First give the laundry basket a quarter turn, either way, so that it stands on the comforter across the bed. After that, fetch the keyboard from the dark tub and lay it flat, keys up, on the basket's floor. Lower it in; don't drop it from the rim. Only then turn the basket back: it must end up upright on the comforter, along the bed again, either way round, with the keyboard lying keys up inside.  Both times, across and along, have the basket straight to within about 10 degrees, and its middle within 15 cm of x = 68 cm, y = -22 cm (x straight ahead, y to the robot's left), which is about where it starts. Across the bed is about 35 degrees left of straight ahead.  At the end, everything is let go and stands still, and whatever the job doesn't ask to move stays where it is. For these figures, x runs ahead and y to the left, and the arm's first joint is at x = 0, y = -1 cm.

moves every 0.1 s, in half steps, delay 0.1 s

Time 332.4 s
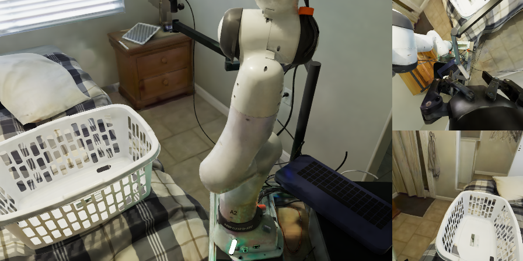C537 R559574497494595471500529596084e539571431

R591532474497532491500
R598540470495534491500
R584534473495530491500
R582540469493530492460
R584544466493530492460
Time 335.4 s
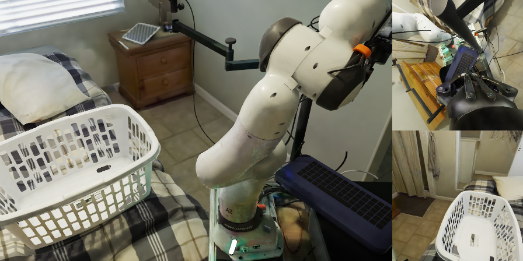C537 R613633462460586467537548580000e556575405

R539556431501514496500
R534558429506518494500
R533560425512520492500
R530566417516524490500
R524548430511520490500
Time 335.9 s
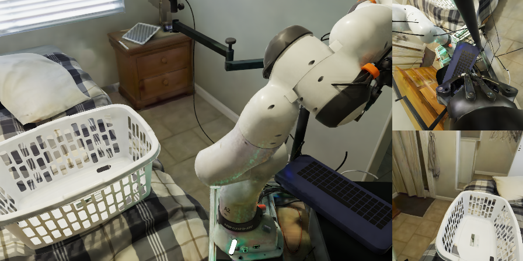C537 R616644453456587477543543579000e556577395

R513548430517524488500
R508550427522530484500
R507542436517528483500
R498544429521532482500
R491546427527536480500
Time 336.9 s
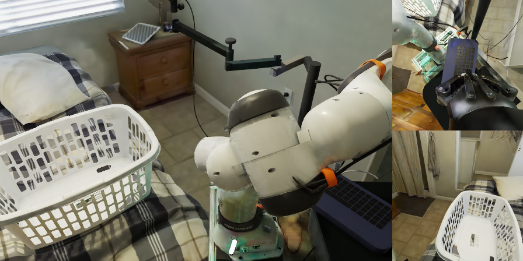C537 R611662431465591523570509571000e530596359

R455538444523530481500
R452538443517528483500
R446544438516528484500
R460538446510522486500
R457542443511518488500
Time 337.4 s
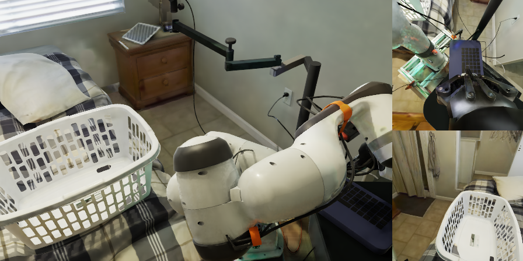C537 R601668423475587542579494561000e507612351

R454544442507514491500
R451548439506512494500
R453544440504510494500
R454542442501506497500
R459536444e439532532
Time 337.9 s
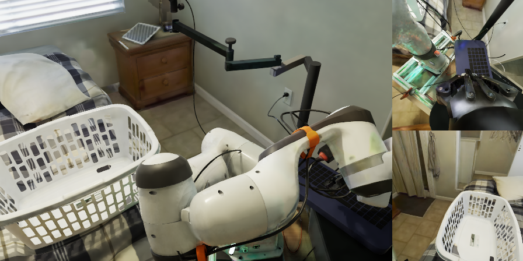C537 R592673417482584552583484554000e488624354

R465534449494502502500e453516529
R469532449492502503500
R475530452491502503500
R477530453491502503500
R479528452491502503500
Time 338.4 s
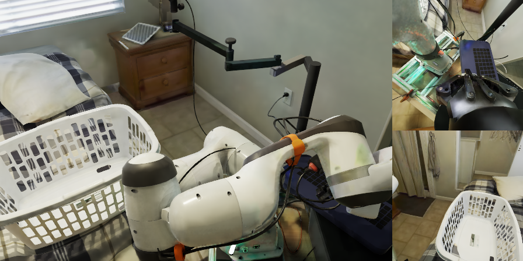C537 R585676414483582555582481554000e479628359

R477528453491504505500e476500521
R477526453491504505500e476500521
R480524454491504503500
R485522457491504503500
R487522458491504503500
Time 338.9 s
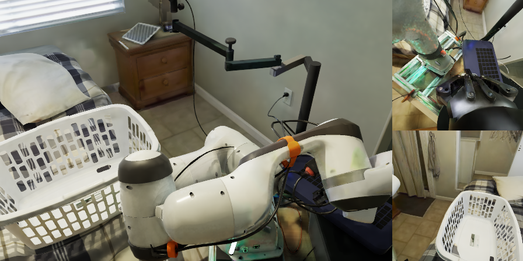C537 R583678412482582555582481554000e477628361

R490520459491504505500
R490520461491504505500
R490518461491504505500
R490518461489504504500
R494514466491504503500
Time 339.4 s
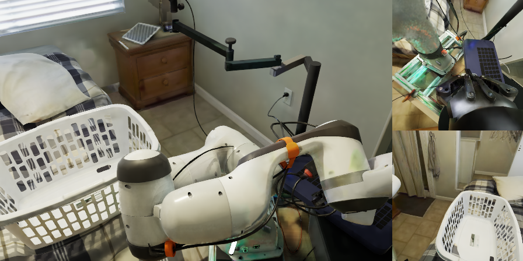C537 R582679411482582554582482555000e476629362

R497506473494504502500
R499502485
R502498493
hold
hold
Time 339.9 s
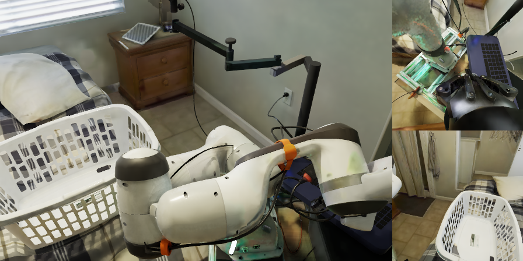C537 R581681407482584552583484554000e475629363

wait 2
R506504500497502499500
R512510498495502498500
R518516496492504496500
R523520498492506494500
R524518502494506494500
R522522507495506493500
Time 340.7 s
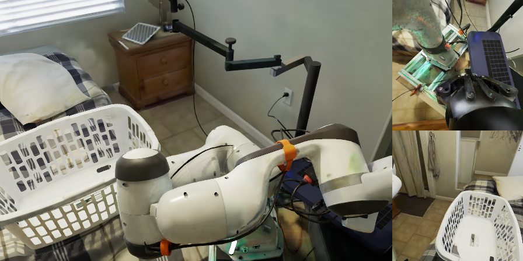C537 R582682405483585549583486554000e475629363

R519528510496504495500
R517532513496504495500
R517534513496504495500
R515534512496504495500
R515530512497506497500
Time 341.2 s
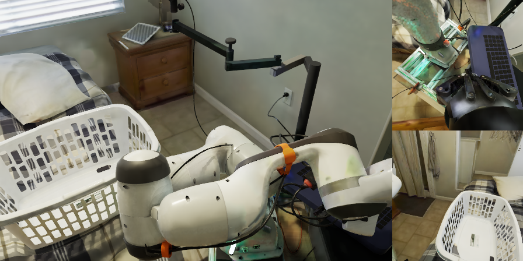C537 R584686404485587547583485553000e475629362

R512530511499504496500
R510532511
R508534512
R507534513
R506530511
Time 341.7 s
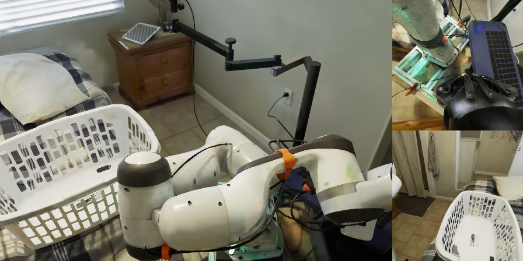C537 R585690404486587547584485553000e475630362

R511528513e501496502
R516526516496502495500e504496499
R517522517496502495500
R523514524495502493500
R526510527495502493500
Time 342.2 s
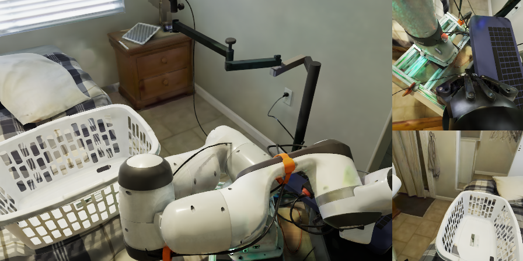C537 R586694404487588546584485553000e476631361

R526508527494504494500
R528508526494502494500
R530508525491500493500
R526506520494500494500
R526506520491498493500
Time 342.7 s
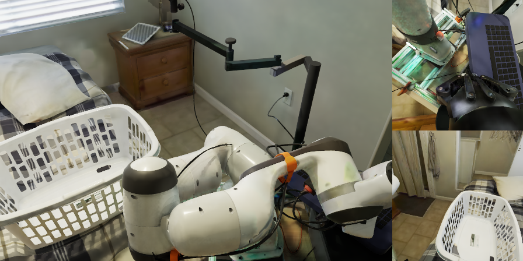C537 R589695407489589544583484554000e478631359

R528506520491498493500
R533506522490498491500
R541506526490498489500
R546508528492498488500e538486476
R547506532493498487500e538490474
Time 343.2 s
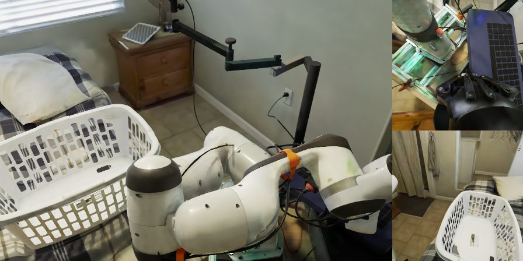C537 R590695407488591540581486557000e480629358

R500500500500500500500
R500500500
R489498498
R489498498
R489498500e485504512
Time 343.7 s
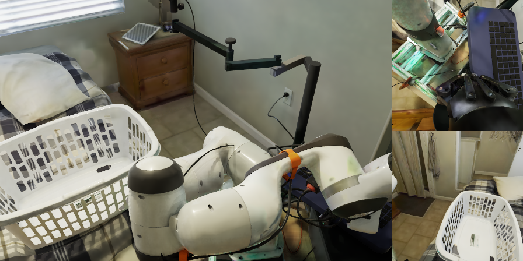C537 R591695406488592538581487557000e481629357

R492498503
R493496505
R496496506
R496496508
R496496508
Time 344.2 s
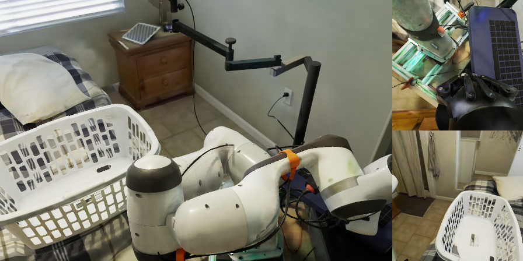C537 R590696405488592538582487556000e480629358

R494498508
R496498506
R497500503
hold
hold
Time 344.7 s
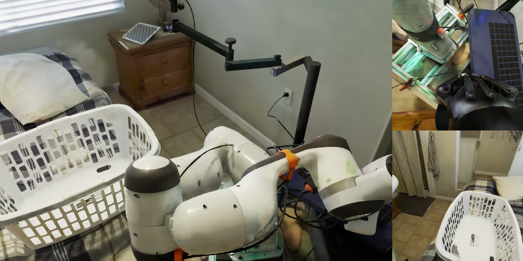C537 R589695406488591539581486557000e479630358

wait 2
R509500501501502496500
R518500502502506493500
R518500502502506493500
R524502502499502492500
R530504502497498491500
R537506502494496489500
R540508501490492489500
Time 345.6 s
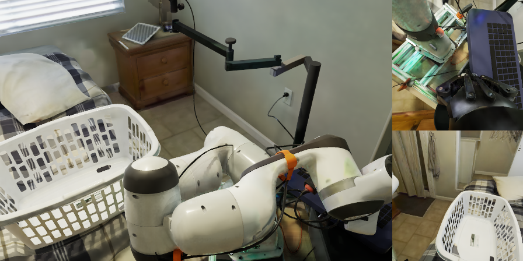C537 R590695406490591540581484556000e479630358

R544508499488490489500
R551510499487490488500
R557510499487490488500
R562510501488488485500
R565508503488488485500
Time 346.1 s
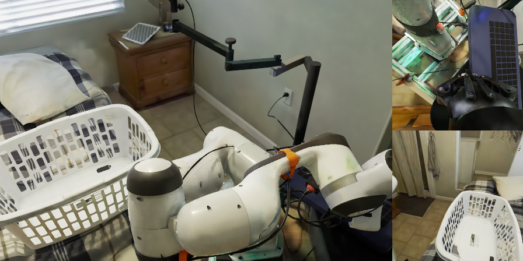C537 R592695406491593536577484561000e481630357

R567508504488488485500
R500500500500500500500
hold
hold
hold
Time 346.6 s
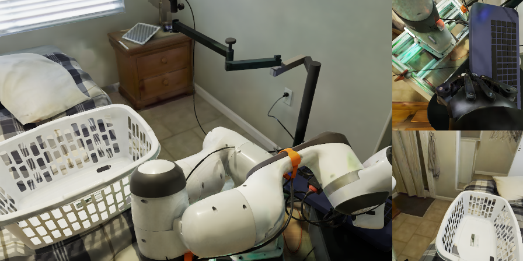C537 R594695406491593534575484564000e483630356

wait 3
R499504498
R497506497
R501506497
R508504497
R515500499
R522496501
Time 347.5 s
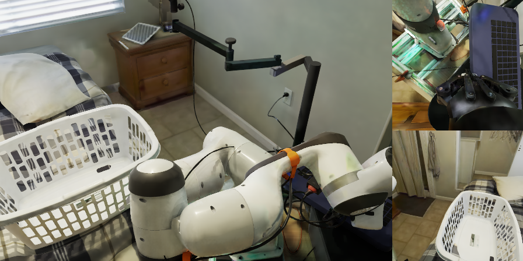C537 R593695406491593535576484563000e482630356

R524496502
R532496501
R539496501499500498500
R540496501497500497500
R547496502496498495500
R554498502493494492500
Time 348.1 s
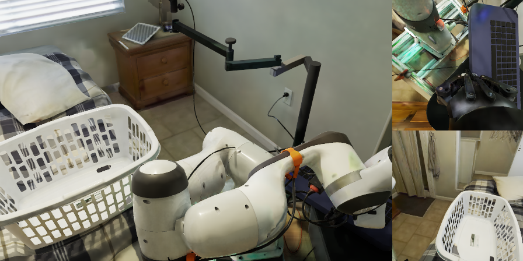C537 R594695406490593534575484564000e484629355

R559498505492492488500
R554498504492492488500
R558500507492492488500
R560500507491490486500
R563500510490488484500e554490473
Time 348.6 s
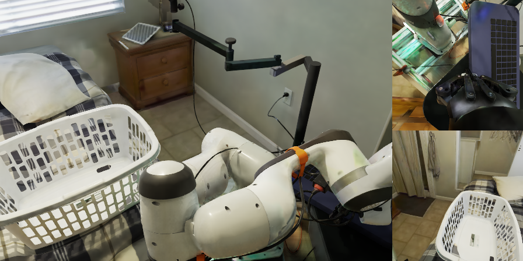C537 R597694406491595531572485568000e488628353

R563500510493488486500e554490473
R563500512493488486500
R564500513495488485500
R564500513495486485500
R565500515495486485500
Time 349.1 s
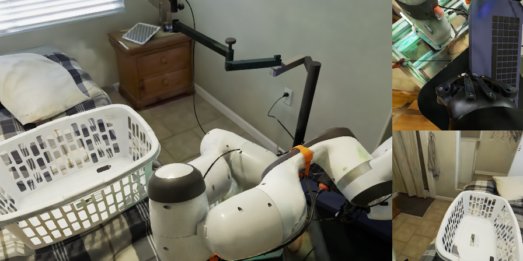C537 R601694406493596527568485572000e493627350

R558500514495488487500
R558502515498488488500
R561502517499486490500
R565504517499486492500
R568504518499486492500
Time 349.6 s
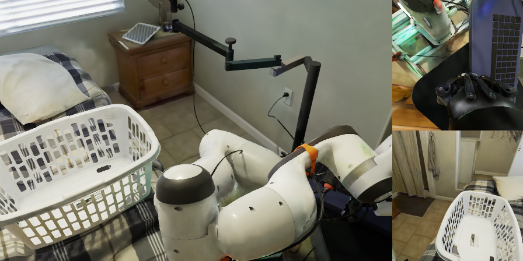C537 R605694407494597524563485576000e497626348

R561506517499488492500
R561506517502488493500
R561508517502486493500
R564508518502486493500
R500500500500500500500
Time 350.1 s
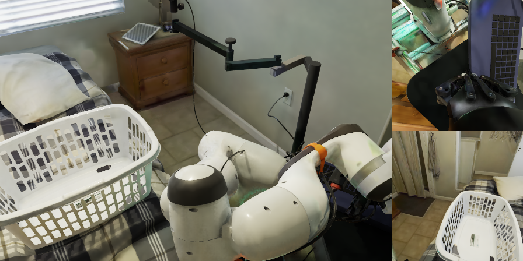C537 R608693408493597524559485579000e502625347

hold
hold
hold
hold
R503498503
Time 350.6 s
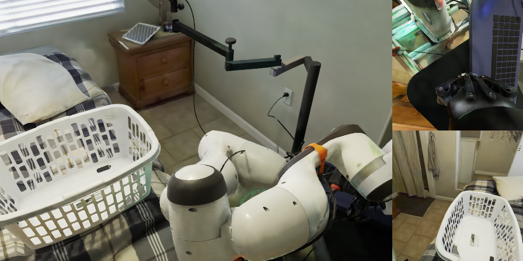C537 R608694408492597524559485579000e502625347

R503498503
R503498503
R503500503
hold
hold
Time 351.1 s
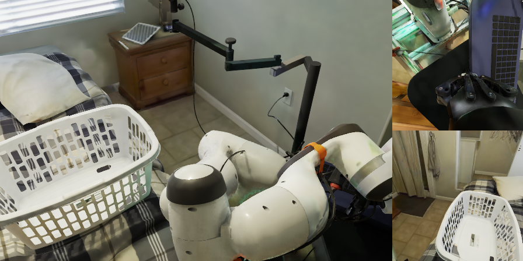C537 R608693408493597524559485579000e502624347

hold
R497482484498498501500
R491464467497498503500
R523440469486496514500
R556424472476492523500
R590416485467490533540
R614412498458488538540
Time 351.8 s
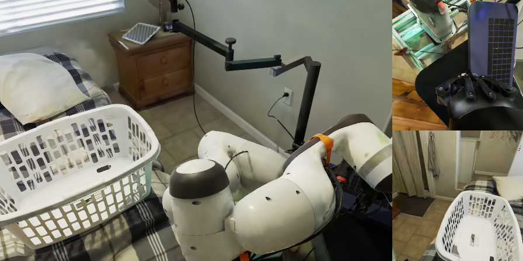C537 R610686406489597520560490580001e508620348

R615416513451488541540
R606420518446490538540
R582436528442492535540
R561448536444494533540e656370666
R534464548444496526540e622392665
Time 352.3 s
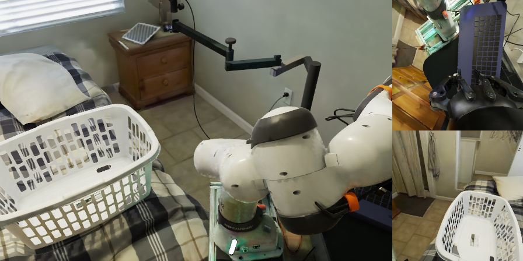C537 R626674414468595495552522583044e544599358

R517474553446498521535
R508480540455500516526
R501484544456500513517
R496486548458500513507
R496486544462500513500
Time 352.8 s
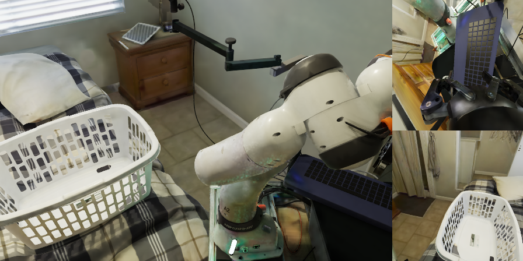C537 R627673428459586469545549575084e562586382

R494486555460500512500
R494484561460500512500
R497484556463500511500
R497484558463500511500
R498486554468502511500
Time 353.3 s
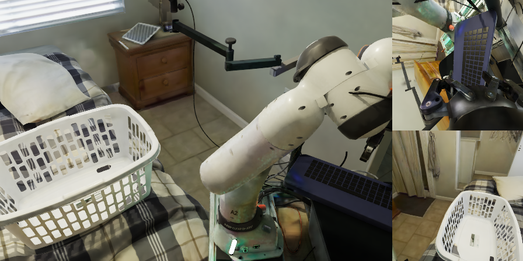C537 R624674441455573449539567563084e574585400

R499488551470502513500
R500490542476504511500
R503494537481504511500
R506496530484506510500
R508498523486506509500
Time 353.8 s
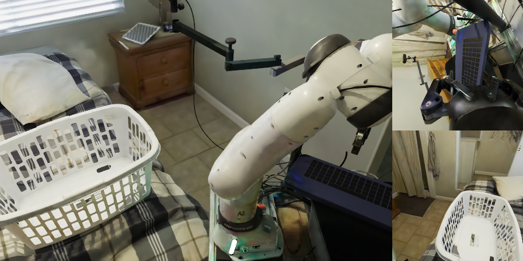C537 R621673451454562436535578551084e582588413

R509498520488504508500
R510498516490504508500
R510496516490504508500
R510496516489504506500
R512496515489504506500
